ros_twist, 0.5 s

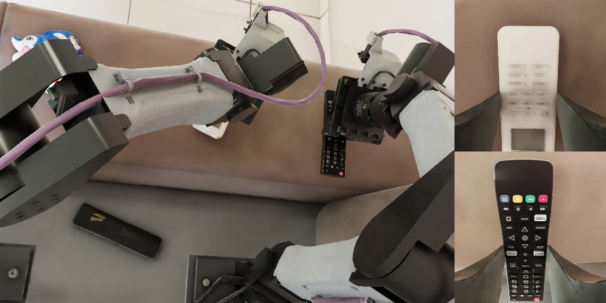R 281 -368 226, 35 -3 -94, -7 -100 1, 44. L 323 -150 212, 58 -19 -79, -34 -94 -2, 59. Camera 11 15 868, 29 -25 -92, 5 -96 27

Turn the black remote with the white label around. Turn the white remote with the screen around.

right_twist: {linear: {x: 0.017, y: 0.004, z: -0.006}, angular: {x: 0.00, y: 0.01, z: 0.70}}
right_gripper: {position: 0.000}
left_twist: {linear: {x: -0.007, y: 0.013, z: -0.007}, angular: {x: -0.01, y: 0.00, z: -0.69}}
left_gripper: {position: 0.017}
